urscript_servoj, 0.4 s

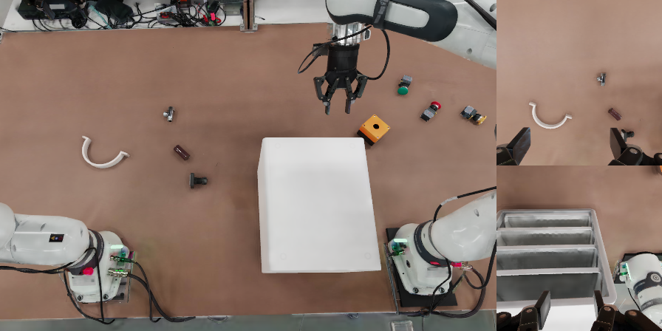R joints 13 10 17 -101 16 76 28, 341 -235 319, -65 -3 -76, 3 -100 1, 49. L joints -4 1 -1 -88 -3 88 -3, 547 472 471, -3 -6 -100, -3 -100 6, 85. Camera -95 12 1038, 36 1 -93, -2 -100 -2
servoj([0.2303, 0.1820, 0.3004, -1.7632, 0.2859, 1.3292, 0.4928]) # right
rq_move(107) # right
servoj([-0.0650, 0.0121, -0.0202, -1.5344, -0.0577, 1.5290, -0.0477]) # left
rq_move(0) # left

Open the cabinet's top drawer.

servoj([0.2822, 0.3119, 0.3281, -1.6871, 0.3423, 1.3402, 0.5788]) # right
rq_move(106) # right
